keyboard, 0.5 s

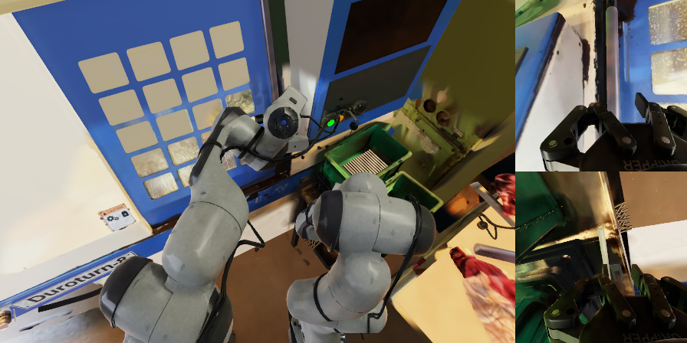R 265 1098 517, 8 94 33, -96 15 -22, 40. L 44 672 672, 1 67 74, -99 10 -8, 52. Camera 1164, -2 83 55, 100 3 0

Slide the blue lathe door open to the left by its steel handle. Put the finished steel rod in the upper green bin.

R> d6 f10 s7 k1 q1 L> d2 f10 w12 x1
